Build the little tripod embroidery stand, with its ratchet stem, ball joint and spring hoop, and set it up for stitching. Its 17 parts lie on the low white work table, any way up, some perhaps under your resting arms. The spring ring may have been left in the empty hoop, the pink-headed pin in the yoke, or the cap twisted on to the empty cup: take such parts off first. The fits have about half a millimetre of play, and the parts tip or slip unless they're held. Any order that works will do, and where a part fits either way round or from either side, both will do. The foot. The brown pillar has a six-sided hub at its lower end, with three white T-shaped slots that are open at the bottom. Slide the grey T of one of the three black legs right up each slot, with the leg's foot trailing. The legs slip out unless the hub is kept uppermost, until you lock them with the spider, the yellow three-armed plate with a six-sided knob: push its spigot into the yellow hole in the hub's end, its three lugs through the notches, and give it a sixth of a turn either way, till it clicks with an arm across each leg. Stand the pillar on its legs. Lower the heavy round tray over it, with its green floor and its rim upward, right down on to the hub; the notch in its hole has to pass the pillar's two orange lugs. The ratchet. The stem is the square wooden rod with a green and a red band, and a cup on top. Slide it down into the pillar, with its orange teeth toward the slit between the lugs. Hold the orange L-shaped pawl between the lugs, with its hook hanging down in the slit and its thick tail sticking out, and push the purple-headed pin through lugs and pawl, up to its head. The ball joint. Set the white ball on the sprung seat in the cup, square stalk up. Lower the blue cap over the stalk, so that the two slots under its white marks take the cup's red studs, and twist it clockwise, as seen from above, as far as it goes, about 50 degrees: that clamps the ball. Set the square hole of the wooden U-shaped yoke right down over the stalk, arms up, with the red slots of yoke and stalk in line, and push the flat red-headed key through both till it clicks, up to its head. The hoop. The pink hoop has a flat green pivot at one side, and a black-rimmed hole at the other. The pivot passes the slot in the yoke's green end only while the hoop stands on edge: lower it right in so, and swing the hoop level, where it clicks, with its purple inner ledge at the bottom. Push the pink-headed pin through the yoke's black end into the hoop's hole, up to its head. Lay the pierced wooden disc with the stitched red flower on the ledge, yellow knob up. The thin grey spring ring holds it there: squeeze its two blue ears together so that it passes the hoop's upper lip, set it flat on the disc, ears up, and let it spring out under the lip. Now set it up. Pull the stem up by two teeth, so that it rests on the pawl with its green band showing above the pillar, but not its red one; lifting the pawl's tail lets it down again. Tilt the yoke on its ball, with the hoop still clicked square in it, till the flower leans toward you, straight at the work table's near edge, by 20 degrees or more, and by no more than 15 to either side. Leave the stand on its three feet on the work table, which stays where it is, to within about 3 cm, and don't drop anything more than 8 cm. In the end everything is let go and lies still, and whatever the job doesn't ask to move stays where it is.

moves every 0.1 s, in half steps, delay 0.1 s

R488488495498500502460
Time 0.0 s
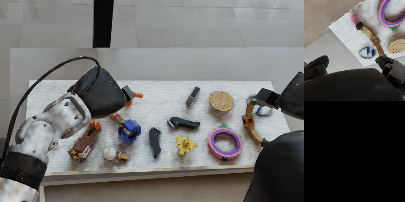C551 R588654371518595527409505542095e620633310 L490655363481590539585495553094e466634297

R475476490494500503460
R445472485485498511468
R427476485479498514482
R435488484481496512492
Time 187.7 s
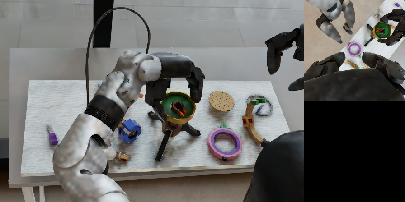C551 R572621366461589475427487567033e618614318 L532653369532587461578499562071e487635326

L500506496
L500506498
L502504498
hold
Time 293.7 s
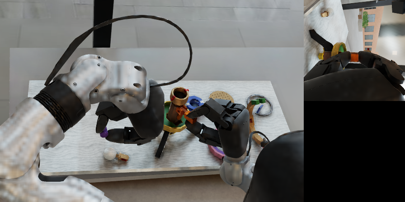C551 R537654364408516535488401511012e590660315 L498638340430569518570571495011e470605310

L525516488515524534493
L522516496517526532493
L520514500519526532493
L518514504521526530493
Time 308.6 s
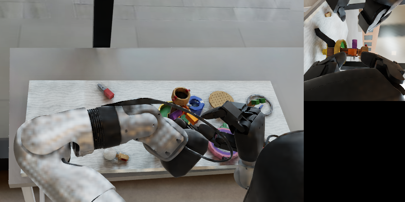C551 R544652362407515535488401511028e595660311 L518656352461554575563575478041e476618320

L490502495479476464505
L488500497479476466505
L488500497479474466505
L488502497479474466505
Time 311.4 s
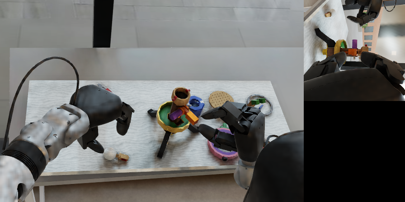C551 R544652362407515535488401511028e595660311 L499662354526596494564487576041e464620298

L486508503484462476500
L486508503484460478500
L486508503484460478500
L488510501484460480500
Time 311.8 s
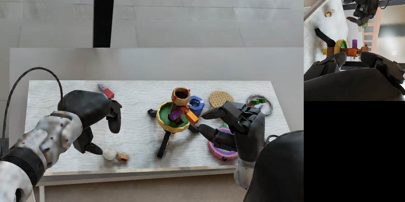C551 R544652362407515535488401511028e595660311 L496664354539592493544488589041e463620296

L488512501484460480500
L488516501484458482500
L490520501484458482500
L498520500489470487500
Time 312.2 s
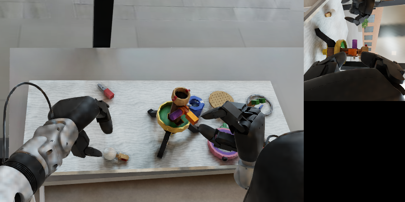C551 R544652362407515535488401511028e595660311 L494667355549587495520494598041e463621296

L504516500495484491500
L508514501498492496500
L508516499496494496500
L506518497496494498500
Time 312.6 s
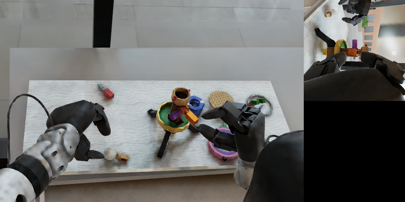C551 R544652362407515535488401511028e595660311 L495670355553585497513495599041e463623296

L507516495496494498500
L502510496
L503506494
L502504496
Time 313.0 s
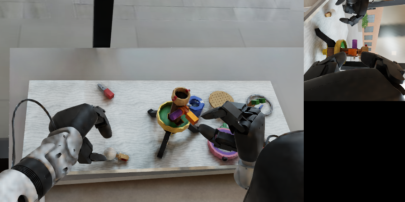C551 R544652362407515535488401511028e595660311 L496671355553585498511496599041e464624297

L502504496
L502502496
L500502496
hold
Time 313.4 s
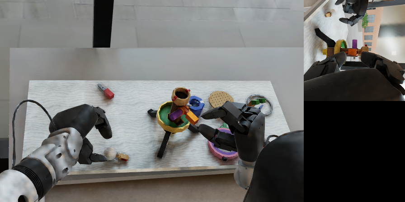C551 R544652362407515535488401511028e595660311 L496672355553585497511496599041e464624297

hold
hold
hold
L506510499
L514520499
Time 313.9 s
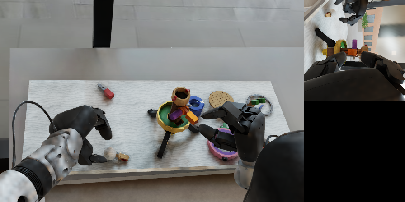C551 R544652362407515535488401511028e595660311 L496672355554584497510497599041e464625297

L516524499
L512524499
L508518499
L506516501
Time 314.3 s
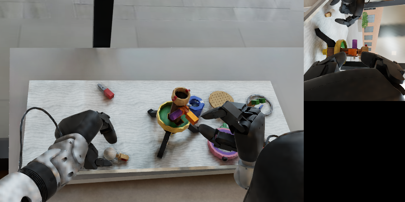C551 R544652362407515535488401511028e595660311 L499676354555584497510497599041e464627298

L504512500
L502510500
L500506500
L500504500
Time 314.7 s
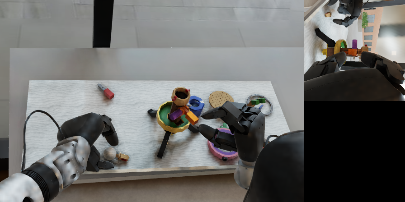C551 R544652362407515535488401511028e595660311 L500677354554584497510497599041e465628298

L500502500500500500460
L500502500500500500460
L500502500500500500470
L502500500500502500480
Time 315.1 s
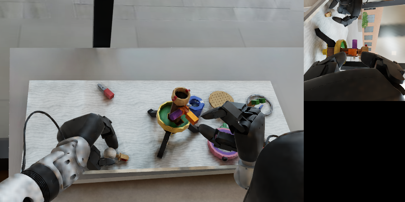C551 R544652362407515535488401511028e595660311 L500677354554584497510497599024e465628298

L502500500500500500480
L502500500500500500480
L500490500
L500480500
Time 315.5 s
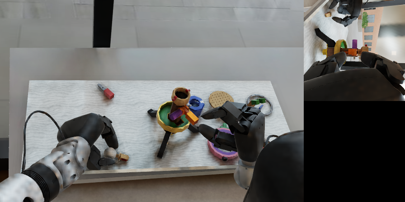C551 R544652362407515535488401511028e595660311 L500677354554584497510497599024e464627298

L502462500
L502446502
L502458500
L504478500
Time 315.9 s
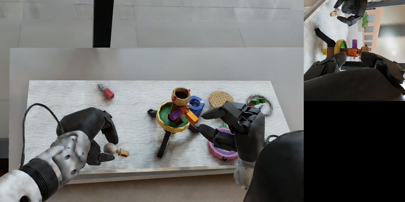C551 R544652362407515535488401511028e595660311 L499671354553585497510497599024e464625297

L504490500
L500492502
L500492502
L500494504
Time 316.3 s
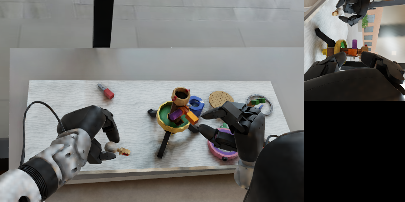C551 R544652362407515535488401511028e595660311 L500670354554584497510497599024e464624297

L500496502
hold
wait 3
R509490493496490498500 L504480500498504496490
R517478486494480495500 L508462499499506494490
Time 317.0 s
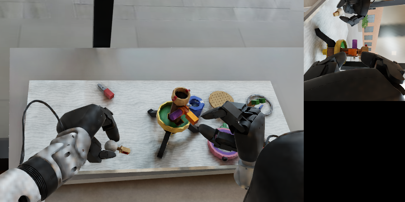C551 R544653362407517533486402511028e596659311 L500669354554584497510497599024e464623297

R514462483490470497500 L518444498495516484490
R503454484488464499500 L528434497492524475490
R491450487486460499500 L530434501491528469490
R485452489484458497500 L530440501491526467490
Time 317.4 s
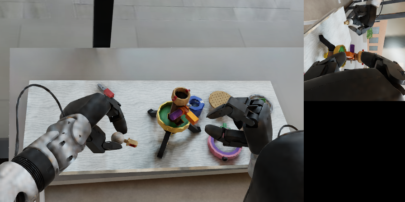C551 R545647359403523513479403514028e600656314 L504658354563576486523499597024e464620297

R481456490484458495500 L530448501491526467490
R479458490484460495500 L532450501491528467490
R475460492484462497500 L530452503491528467490
R473462491484462497500 L530454503491528467490
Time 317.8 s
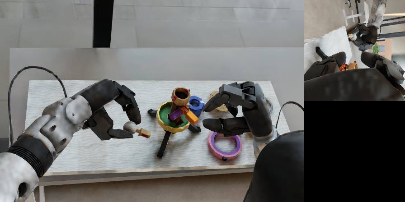C551 R540640357405527486471406516028e601650320 L509650354573562471538499592024e464621300

R469466491484464497500 L528458501493526469490
R469472491486470497500 L524464502492522473490
R471476491488476497500 L518470502494518477490
R482482496494486499500 L512480501497510486490
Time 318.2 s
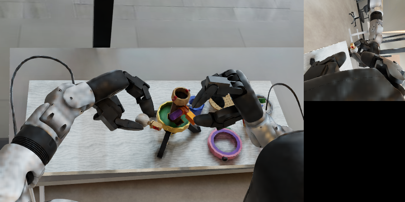C551 R534635355411529465464408517028e598647326 L513644354576548457551496586024e466624304

R486488499496492502500 L510482501497508488490
R486492499 L512482501497510488490
R486492499 L512482503497510488490
R486492499 L512482501499508488490
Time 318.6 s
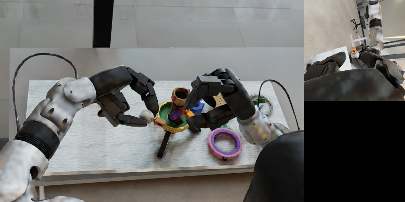C551 R531635353413528460463409518028e596647327 L515642354577543452555495584024e467625307

R486494497 L512482501499508488490
R486494497502500500500 L512482501499508488490
R488496499 L510484503499508490490
R494496501 L508488501499504492490
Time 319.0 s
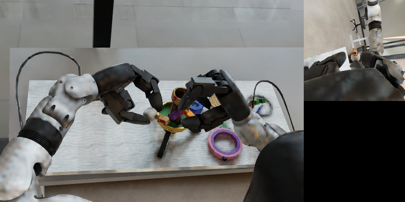C551 R529635352413528460462409517028e595647327 L516640354577538449558493581024e468626308

R498494502 L506492501
R500492504 L504494500
R502492504 L504494500
R502492504 L504494500
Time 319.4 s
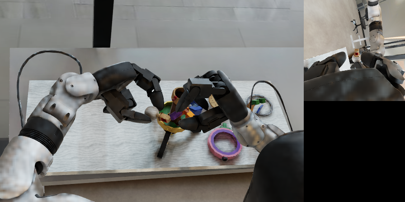C551 R528636352413528459462409517028e594647327 L516640354577537448558493581024e468626309

R502492504 L502496500
R502492504
R502492504
R502494502
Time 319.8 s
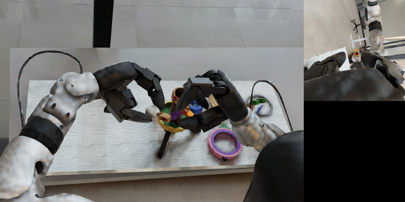C551 R528635352413528460463409517028e594647327 L516639354577536448558492581024e468626309

hold
hold
hold
hold
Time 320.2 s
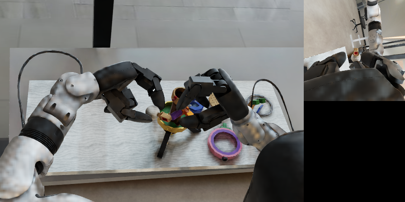C551 R528635352413528460463409517028e594647327 L517639354577536448558492581024e468626309

R490502497
R481504492498500502500
R477508490498502502500
R479510488
R481512490496500498500
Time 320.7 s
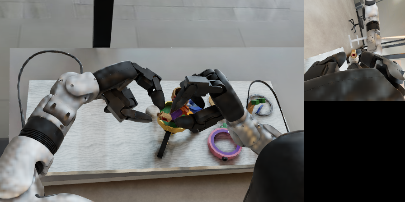C551 R526634351412526461465408518028e593648327 L517639354577536448558492581024e468626309

R483510490
R485510491
R487510491498500500500
R489510491
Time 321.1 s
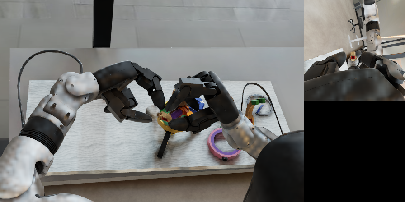C551 R523635351411525461466408520028e591649327 L517639354577536448558492581024e468626309

R491510493
R493508493
R494508495
R496508496500500498471
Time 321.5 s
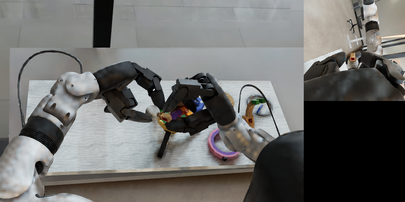C551 R522635350411524461466408520028e591650327 L517639354577536448558492581024e468626309

R497508494500500498471
R497508494500500498482
R498504496500498498494
R498502496500498500495
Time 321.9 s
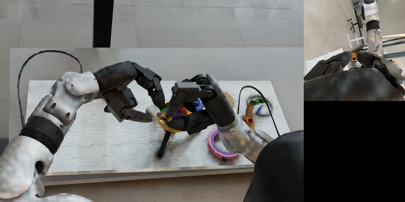C551 R522635350411525461466408521009e591650326 L517639354577536448558492581024e468626309

R498502496500498500495
R498502496
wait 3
L500500500500500500521
L500500500500500500521
L491494505500500500518
L483490510500500500511
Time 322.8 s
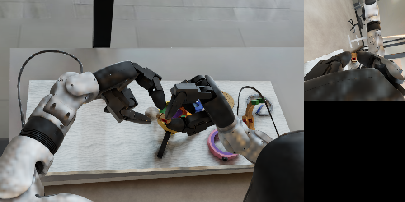C551 R522636349412525460465408520009e591650326 L516639354577536448558492581032e468626309

R502498504 L485492509500500500508
R501498506 L485492509500500500506
R501498506 L487490507500502498505
R501498506 L485490509500502498505
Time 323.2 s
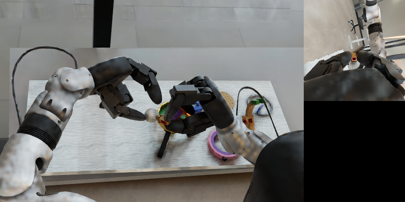C551 R522636349412525460465408520009e591650326 L514638357578536449558492581035e469626310

R502496504 L485490507500502500505
R502498504 L485490507500502500505
L485492507500502500505
L488494505500502500505
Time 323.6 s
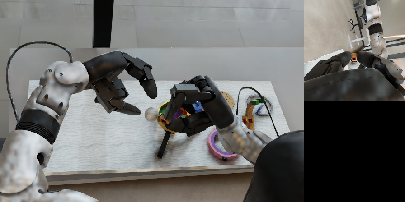C551 R522636350412525461465408520009e591650326 L511636358578536448558492581035e469626311

L492496503502502500505
L496496500502502500505
L498498498502502500505
hold
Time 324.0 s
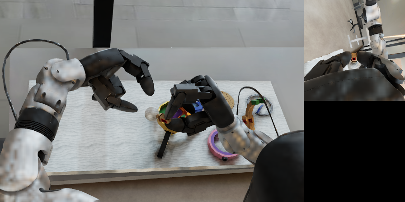C551 R522636350411525461465408520009e591650326 L511636359578536448558492581035e469626311

hold
hold
hold
hold
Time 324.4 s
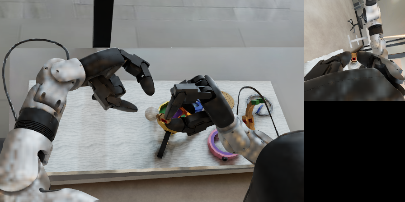C551 R522636350411525461465408520009e591650326 L511636358578536448558491581035e469626311

hold
hold
L486498505
L473496508498498500500
L453498506
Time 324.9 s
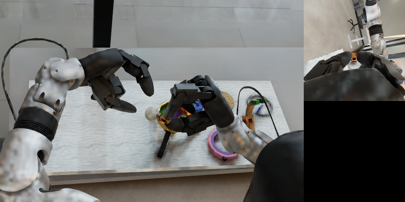C551 R522636350411525461465408520009e591650326 L508636359577536448558492581035e469626311

L444500497
L444502493
L449504491
R503482506492504495495 L468502495
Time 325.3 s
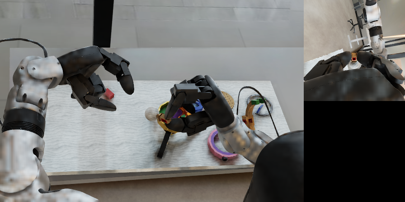C551 R522636350411525461465408520009e592649326 L499636358577536448558492581035e469626311

R507466513485508491495 L484500499
R508456519473512485495 L496500500
R510458523466514481495
R510466525462516478495
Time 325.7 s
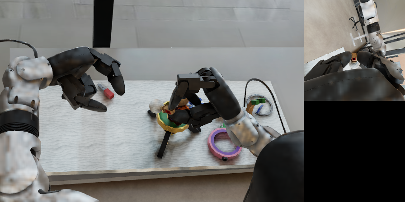C551 R524631353412530464458415532009e595647327 L497636358577537448558492581035e469626311

R512472527462516478495
R512478527462518478495
R514482527462518478495
R514488527460518478495
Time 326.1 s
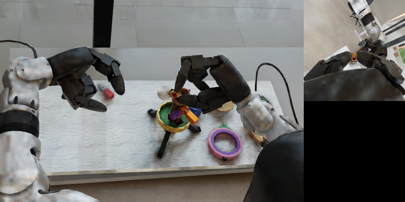C551 R526626358412534466452430553009e599641329 L497636358578536448558492581035e469626311

R513490529460518478495
R515494530460518476495
R517496530462518476495
R517500532462520476495
